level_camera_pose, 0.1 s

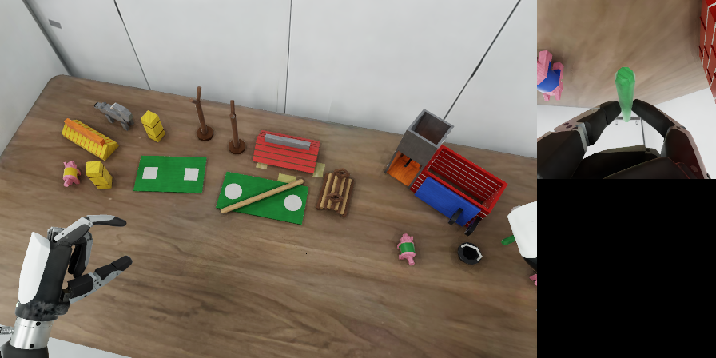R 510 707 274, 66 67 33, -38 -8 92, 10, tips -6 140 175, -4 170 170, -12 129 110, -34 125 105, -51 127 109. L -222 567 197, 92 25 31, -2 -74 67, 51, tips 56 119 171, 51 192 164, 41 132 105, 62 129 97, 78 128 96. Camera 764, 0 88 48, 100 0 0
R627677318566567533462492592010t500500500i500500500m500500500r500500500l500500500 L444642299592525531498426567051t500500500i500500500m500500500r500500500l500500500

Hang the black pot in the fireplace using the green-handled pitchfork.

R622674311565568535464486592000 L444642299592525531498426568050
